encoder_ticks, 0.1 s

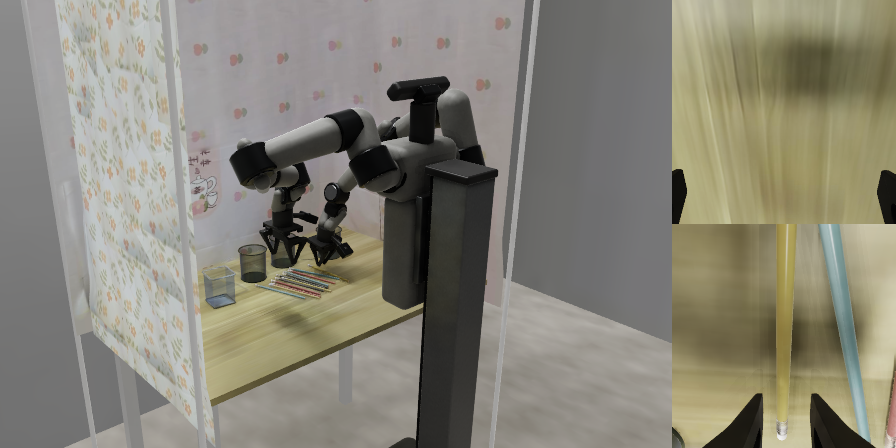R joints -70 4 -114 -46 -43 -25 -18, 477 -95 35, 21 1 -98, -10 99 -1, 22. L joints -53 73 -74 -141 -7 59 -59, 308 178 188, -1 1 -100, -100 1 1, 89. Camera -1003 1124 866, 71 -62 -34, -65 -76 0
1256,2095,746,1519,1554,1758,1845,22,1440,2875,1208,444,1969,2715,1382,89

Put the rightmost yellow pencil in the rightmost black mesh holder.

1257,2098,751,1521,1556,1760,1848,21,1440,2875,1208,444,1969,2715,1382,89
